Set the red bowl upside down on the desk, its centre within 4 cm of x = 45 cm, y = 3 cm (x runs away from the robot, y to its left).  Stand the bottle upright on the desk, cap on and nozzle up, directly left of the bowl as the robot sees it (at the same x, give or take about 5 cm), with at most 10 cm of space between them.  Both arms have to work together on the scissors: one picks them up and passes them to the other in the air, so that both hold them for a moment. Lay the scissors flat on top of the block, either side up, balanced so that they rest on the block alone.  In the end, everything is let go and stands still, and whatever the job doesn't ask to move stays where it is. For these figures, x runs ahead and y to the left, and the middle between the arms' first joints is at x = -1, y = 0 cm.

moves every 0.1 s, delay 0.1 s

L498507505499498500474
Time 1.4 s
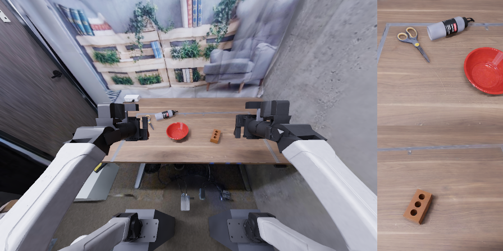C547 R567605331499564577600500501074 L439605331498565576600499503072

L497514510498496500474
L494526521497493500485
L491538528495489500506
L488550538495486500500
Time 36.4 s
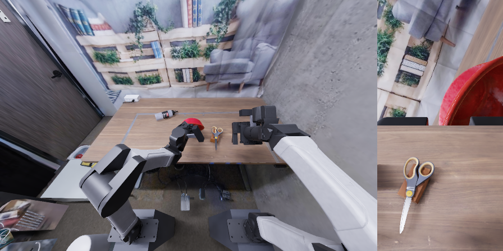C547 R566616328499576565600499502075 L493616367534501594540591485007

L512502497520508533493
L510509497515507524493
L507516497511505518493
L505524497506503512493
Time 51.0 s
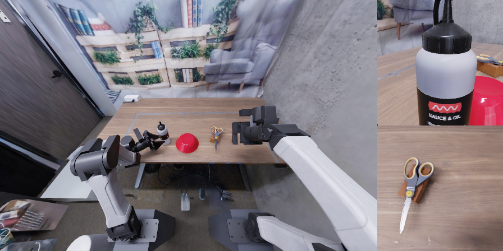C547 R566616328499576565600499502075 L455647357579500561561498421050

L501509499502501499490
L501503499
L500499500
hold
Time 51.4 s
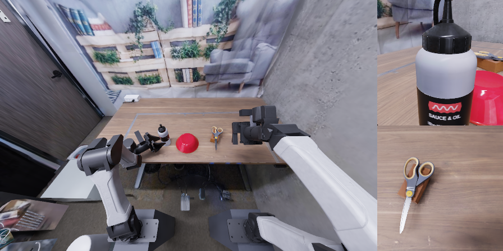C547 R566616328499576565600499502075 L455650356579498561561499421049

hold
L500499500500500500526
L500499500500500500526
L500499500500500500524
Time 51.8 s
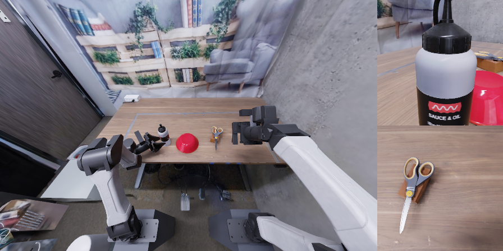C547 R566616328499576565600499502075 L455650356579498561561499421060

L500498500501500500505
hold
hold
hold
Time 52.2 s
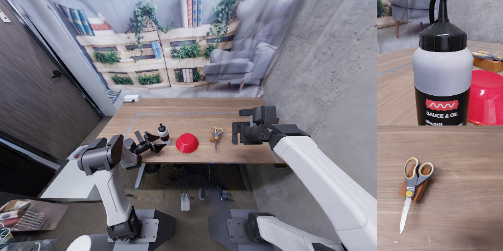C547 R566616328499576565600499502075 L455650356580498561561498420075

L492497495
L485495489
L475493481
L471489474
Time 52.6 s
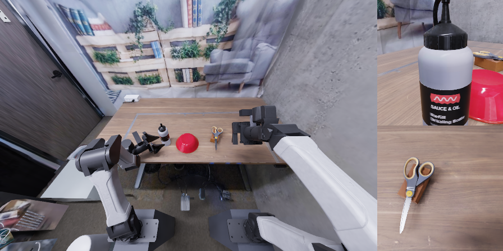C547 R566616328499576565600499502075 L451650355579498562562498421075

L470479472502502502500
L471469472504503503500
L477463476505504503500
L483463478505504503500
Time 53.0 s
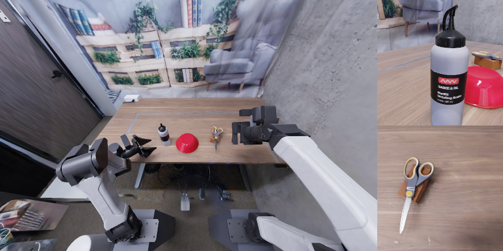C547 R566616328499576565600499502075 L439646347577499563563497423075

L491471482502504501500
L496478484499503500500
L500487489498503499500
L502490493
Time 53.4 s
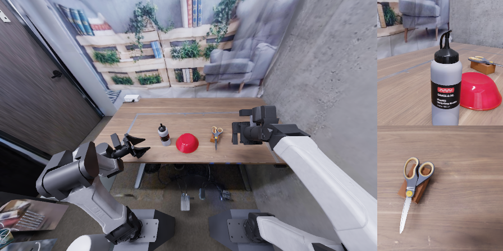C547 R566616328499576565600499502075 L434639342578498562562496422075

L502492496503501502500
L502493498
L502493498
L501493499
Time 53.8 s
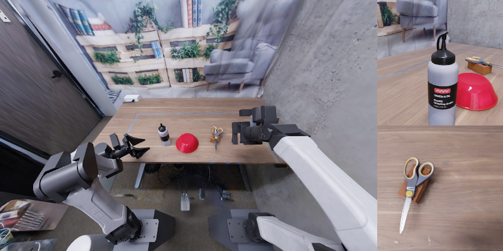C547 R566616328499576565600499502075 L434638341579498561561497421075

L501496499
hold
hold
hold
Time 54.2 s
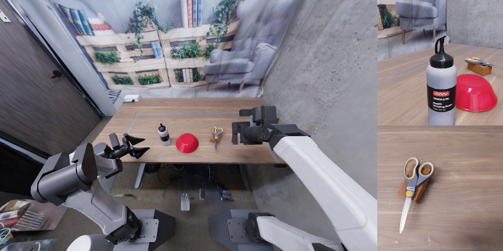C547 R566616328499576565600499502075 L435636341579498561561498421075

hold
hold
hold
hold
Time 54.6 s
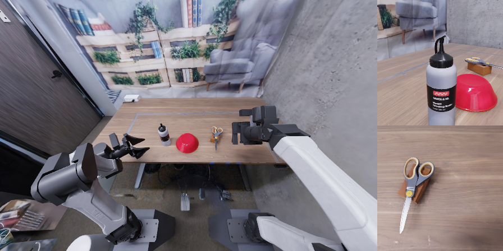C547 R566616328499576565600499502075 L435636341579498561561498421075

hold
hold
hold
hold
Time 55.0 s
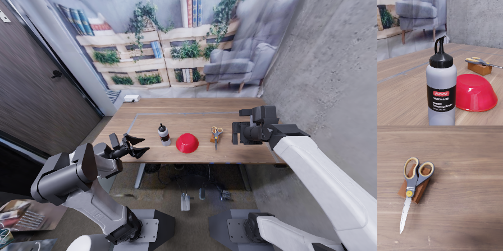C547 R566616328499576565600499502075 L435636341579498561561499421075

hold
hold
hold
hold
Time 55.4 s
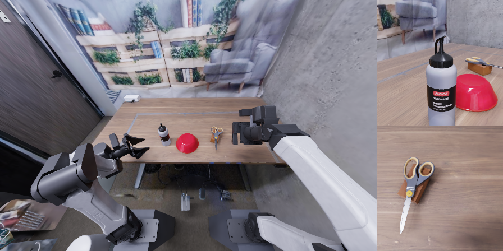C547 R566616328499576565600499502075 L435636341579498561561499421075

done
